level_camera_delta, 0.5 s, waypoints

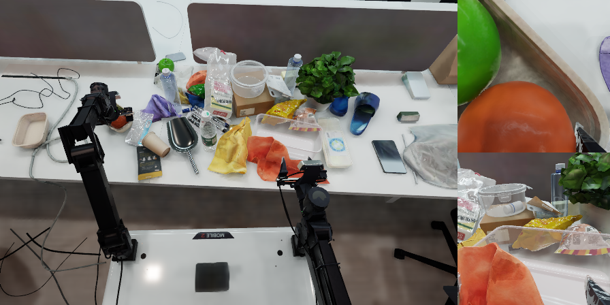R 235 757 437, -9 3 100, 99 10 9, 88. L -472 880 708, -6 91 41, 99 -1 17, 81. Camera 925, 0 85 53, 100 -1 0

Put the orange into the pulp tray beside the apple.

R500500500 L503462494506500500499
